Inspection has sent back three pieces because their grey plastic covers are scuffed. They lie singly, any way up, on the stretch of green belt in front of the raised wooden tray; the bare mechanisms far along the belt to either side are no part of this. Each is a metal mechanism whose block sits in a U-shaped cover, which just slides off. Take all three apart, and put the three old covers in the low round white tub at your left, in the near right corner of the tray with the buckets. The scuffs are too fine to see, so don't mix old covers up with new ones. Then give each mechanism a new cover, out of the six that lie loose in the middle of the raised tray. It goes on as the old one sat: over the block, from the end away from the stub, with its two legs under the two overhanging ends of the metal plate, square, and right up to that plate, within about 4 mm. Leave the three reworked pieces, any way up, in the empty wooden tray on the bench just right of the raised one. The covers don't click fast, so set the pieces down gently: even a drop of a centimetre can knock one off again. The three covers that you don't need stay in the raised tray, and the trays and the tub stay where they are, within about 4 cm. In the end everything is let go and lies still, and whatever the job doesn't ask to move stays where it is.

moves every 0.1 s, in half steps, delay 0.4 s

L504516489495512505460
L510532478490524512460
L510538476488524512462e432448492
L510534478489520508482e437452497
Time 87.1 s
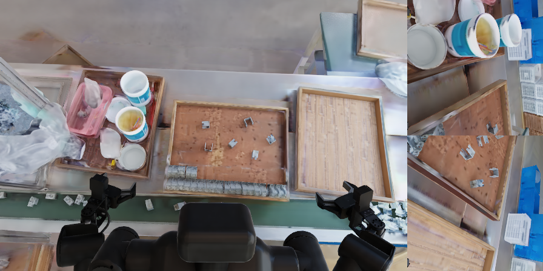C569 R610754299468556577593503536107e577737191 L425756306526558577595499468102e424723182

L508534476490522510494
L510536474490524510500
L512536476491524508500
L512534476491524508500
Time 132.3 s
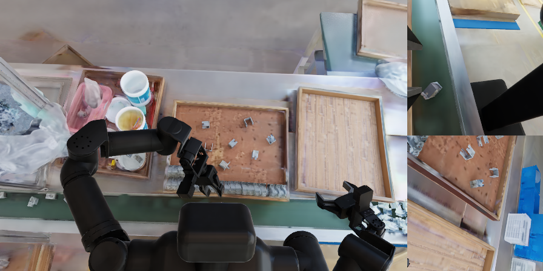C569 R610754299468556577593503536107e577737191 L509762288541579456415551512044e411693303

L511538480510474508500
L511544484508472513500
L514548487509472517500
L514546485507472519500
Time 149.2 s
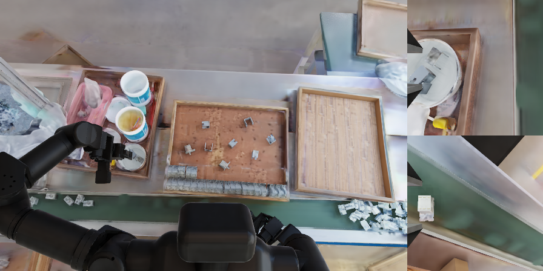C569 R523796275445578531459442571045e586729186 L418779331520598509402520503037e380676272

R489528518
R494514511e507510515
R497504505e510502508
hold
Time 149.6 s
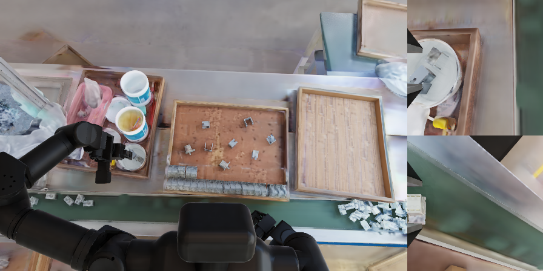C569 R520805280445578531459442571044e583733190 L418779331520598509402520503037e380676272

hold
hold
hold
R500502500500500498460
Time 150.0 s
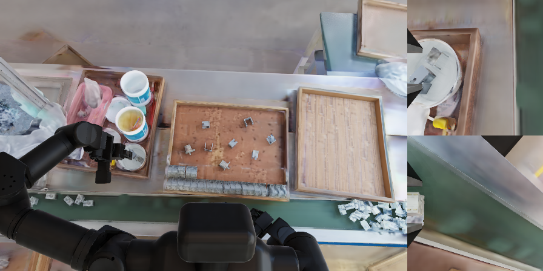C569 R519806281445578532459442571044e583735192 L418779331520598509402520503037e380676272

R498504500500500498460
R498502500500500500470
R498502500500500500474
R500502500500500500474
R500502500500500500474
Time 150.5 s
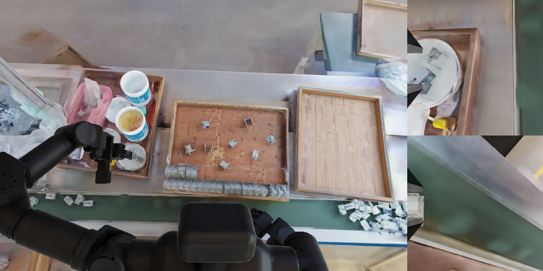C569 R519806281446578532459443571028e583735192 L418779331520598509402520503037e380676272

R500478500
R502456500
R522442496503500495490
R545444490505502491490
R578456482508502486490
R605468475509502482490e562424463
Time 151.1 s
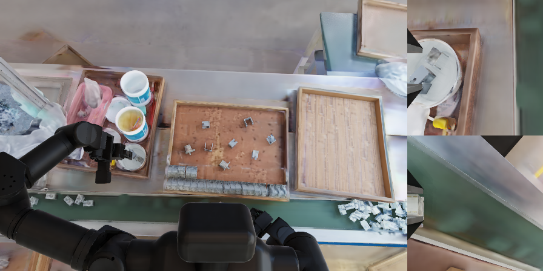C569 R519802281445578531459442571028e584733190 L418779331520598509402520503037e380676272

R597476475507502483490e555426468
R578480480505502485490
R558486484504502489490
R547490488505502491490
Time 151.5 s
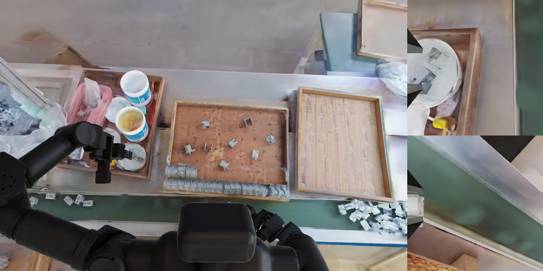C569 R534792278453580537455442568028e590725185 L418779331520598509402520503037e380676272

R562484485506500487490
R582478481507500484490
R574482481506502487490
R558488482502502489490
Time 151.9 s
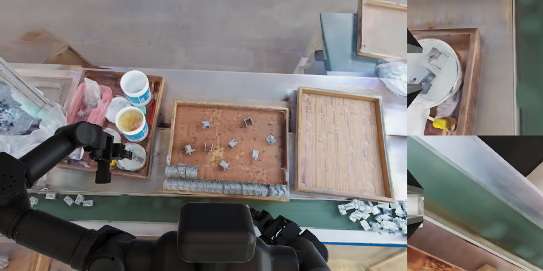C569 R546789275460582541451444566028e597713179 L418779331520598509402520503037e380676272

R554486484504500489490
R558484486506500489490
R574480483505502485490
R590476480507504483490
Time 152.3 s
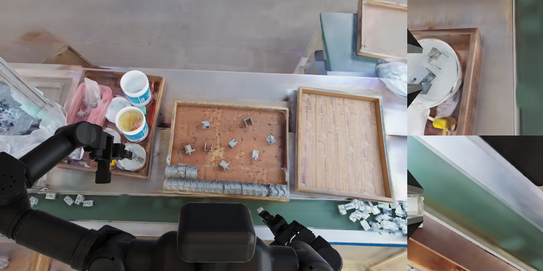C569 R562785272469584545446445564028e599701175 L418779331520598509402520503037e380676272

R574482481505502485490
R554488482502502489490
R557488490504502489490
R572486493505502485490
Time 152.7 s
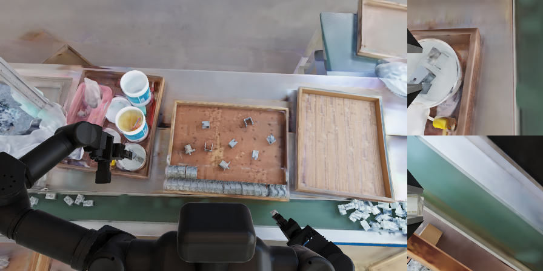C569 R575781270476583550442447562028e599694171 L418779331520598509402520503037e380676272

R570492506505502485490
R562496519506502487490
R544500531506500489490
R531504535505500491490
